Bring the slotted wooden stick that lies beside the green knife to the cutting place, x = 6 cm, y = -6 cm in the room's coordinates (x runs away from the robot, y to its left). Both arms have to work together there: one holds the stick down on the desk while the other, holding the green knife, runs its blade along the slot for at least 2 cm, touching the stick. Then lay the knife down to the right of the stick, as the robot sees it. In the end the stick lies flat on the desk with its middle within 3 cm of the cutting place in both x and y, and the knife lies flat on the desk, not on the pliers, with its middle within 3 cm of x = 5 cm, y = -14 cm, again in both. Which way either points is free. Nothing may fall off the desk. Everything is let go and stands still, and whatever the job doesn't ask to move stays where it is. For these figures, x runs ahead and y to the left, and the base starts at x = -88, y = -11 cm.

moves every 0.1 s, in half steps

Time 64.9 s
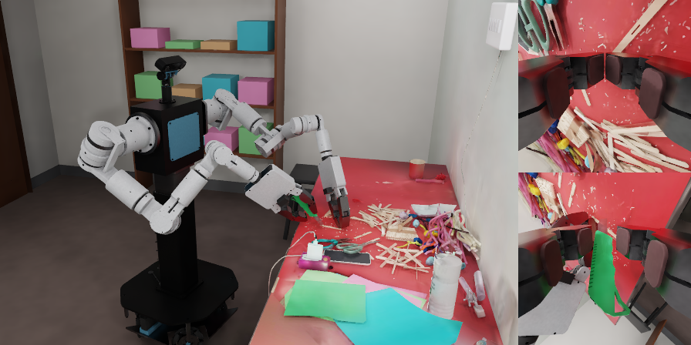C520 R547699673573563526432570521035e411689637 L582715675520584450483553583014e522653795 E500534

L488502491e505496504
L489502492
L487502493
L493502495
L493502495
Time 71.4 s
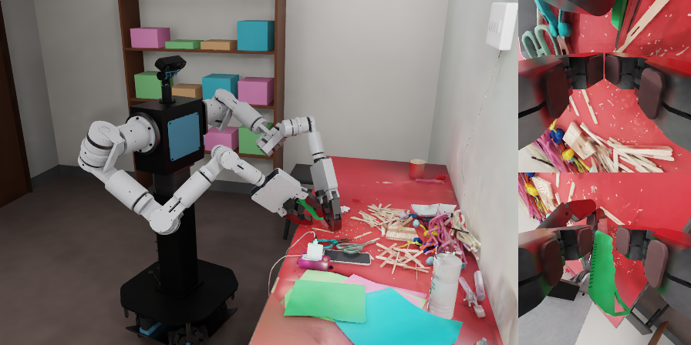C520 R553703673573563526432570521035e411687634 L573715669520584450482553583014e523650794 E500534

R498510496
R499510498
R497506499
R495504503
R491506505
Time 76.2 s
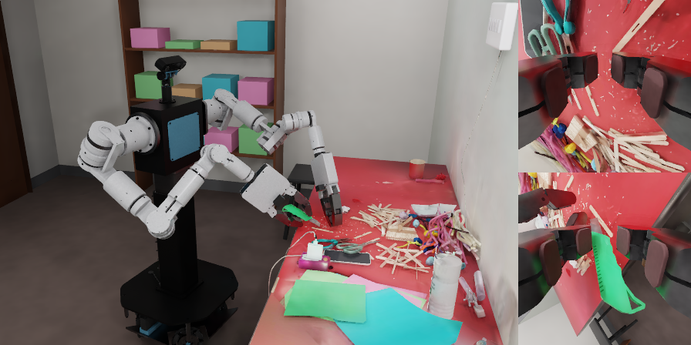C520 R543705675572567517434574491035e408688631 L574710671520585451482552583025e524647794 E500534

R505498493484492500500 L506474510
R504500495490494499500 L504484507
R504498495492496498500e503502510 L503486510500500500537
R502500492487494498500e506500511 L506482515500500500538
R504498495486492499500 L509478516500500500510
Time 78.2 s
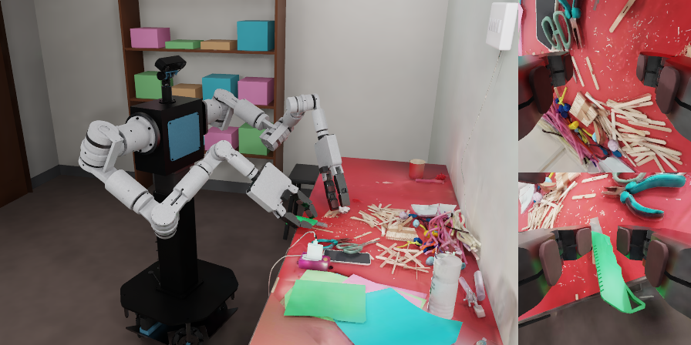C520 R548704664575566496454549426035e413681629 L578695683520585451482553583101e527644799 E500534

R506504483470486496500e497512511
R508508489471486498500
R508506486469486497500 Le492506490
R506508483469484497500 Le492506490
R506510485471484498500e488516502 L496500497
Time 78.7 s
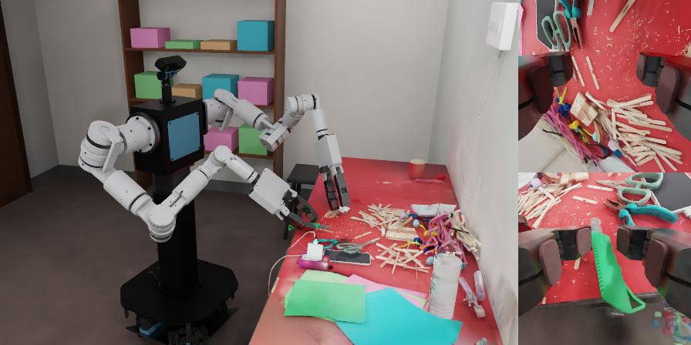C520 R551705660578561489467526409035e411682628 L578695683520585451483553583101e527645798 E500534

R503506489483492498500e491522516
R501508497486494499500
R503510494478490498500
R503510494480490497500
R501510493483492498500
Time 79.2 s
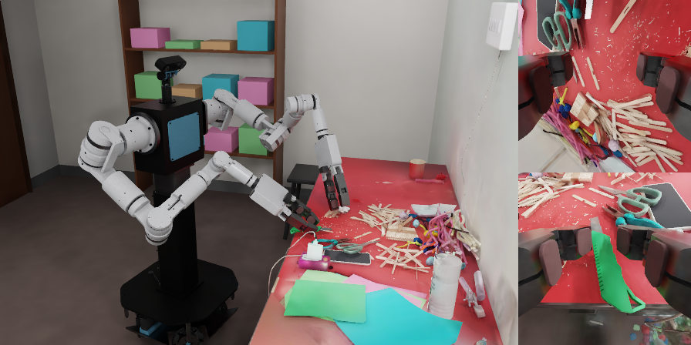C520 R551706659581557485475510404035e409685628 L578695683520584450483553583101e527645798 E500534

R500512496483492498500e488518507
R501510497483492498500e487520509
R500512500488494500500
R500510500494496501500
R499508498
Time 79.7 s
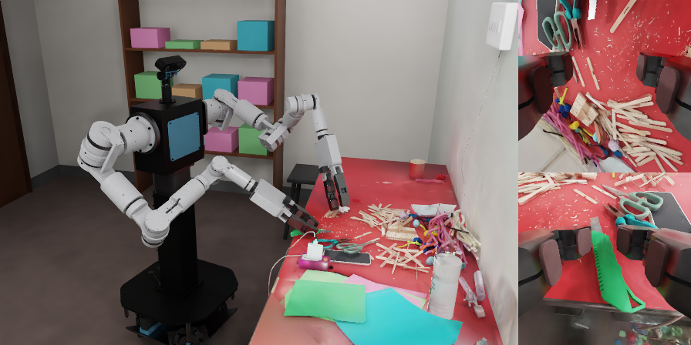C520 R552709659582555484481500402035e407688628 L578695682520584450483553583101e526645798 E500534

R500506500
R500506500e494514510
R500506500e492514511
R501506502
R500506500
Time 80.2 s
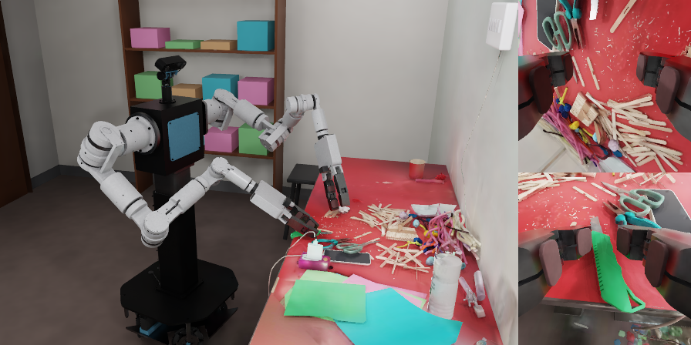C520 R552710658582555484481499402035e406689630 L578695683520584450482553583101e526645798 E500534

R500504500
R500504500
R500504500
R500506500
R500506500
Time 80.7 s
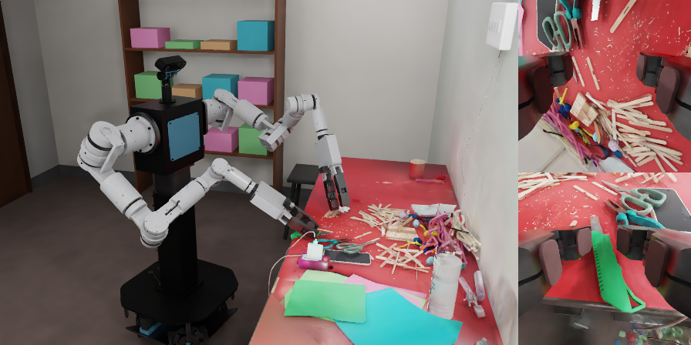C520 R552711659582555484481499402035e405690630 L578695683520584450482553583101e526645798 E500534

R500506500
R500504500
R500504500
Re495510507
Re495508507
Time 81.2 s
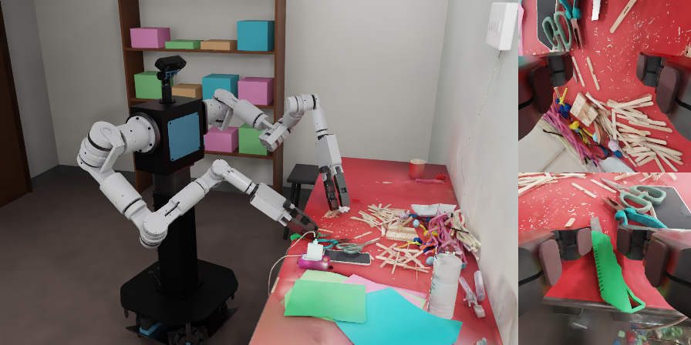C520 R552712658582555484481499402035e405691630 L578695683520584450482553583101e526645798 E500534

hold
hold
hold
R500500500500500500512
R500498500500500500512
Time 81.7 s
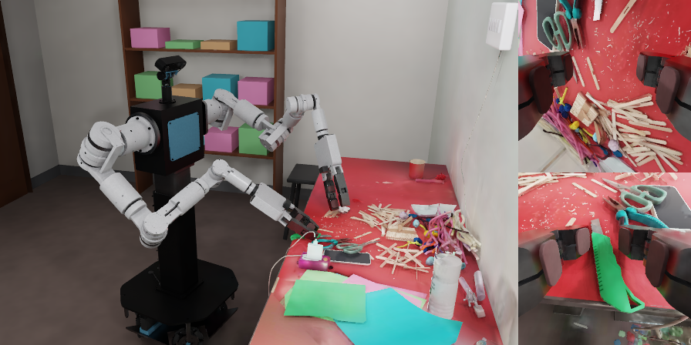C520 R552712658582555484481499402044e405691631 L578695683520584450482553583101e526645798 E500534

hold
R500498500
R500496500
R500494500
R500484500
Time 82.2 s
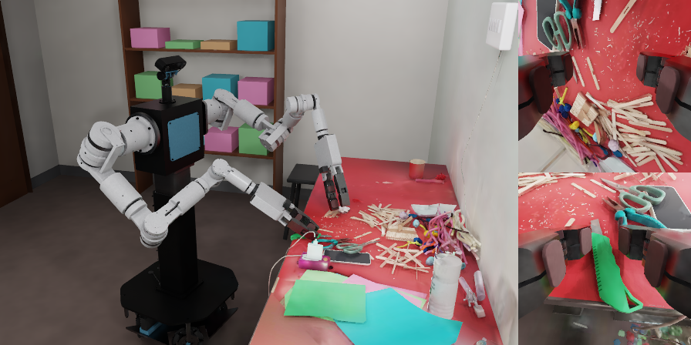C520 R551712658582555483481499402045e405690631 L578695683520584450482553583101e526645798 E500534

R500476500
R498462501
R495450503e516492512
R492446502499500498540e515494515
R489448506502500499540
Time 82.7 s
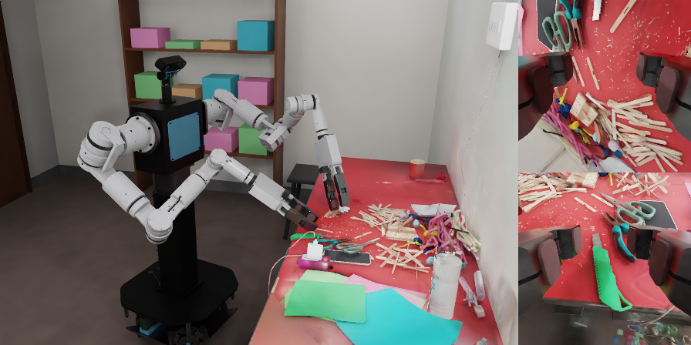C520 R550701658582555483481499402079e409688632 L578695683520584450482553583101e526645798 E500534

R491460505502500499527
R495468503499500498516
R496486500
R498496501e499508510
Re499508510
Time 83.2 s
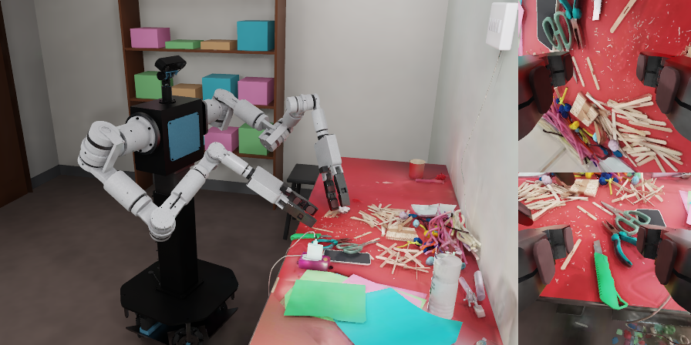C520 R549695659582554483481499402101e411686633 L578695683520584450483553583101e526645798 E500534

hold
hold
hold
hold
hold
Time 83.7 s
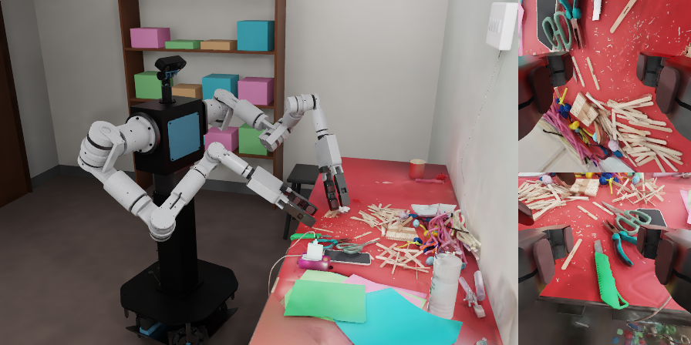C520 R549695659582554483481499402101e411687634 L578695683520584450483553583101e526645798 E500534

hold
hold
hold
hold
hold
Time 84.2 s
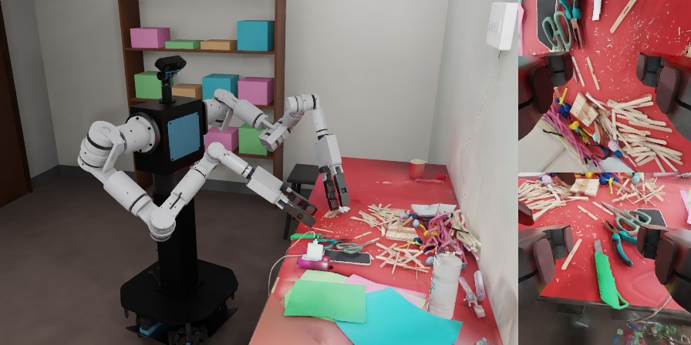C520 R549695659582554483481499402101e411687634 L578695683520584450483553583101e526645798 E500534

hold
hold
hold
hold
hold
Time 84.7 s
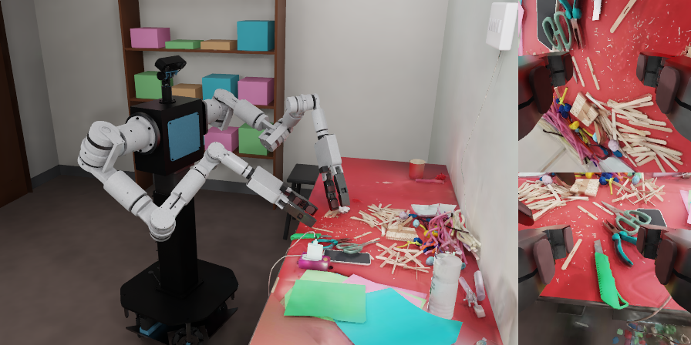C520 R549695659582554483481499402101e411687634 L578695683520584450483553583101e526645798 E500534

done
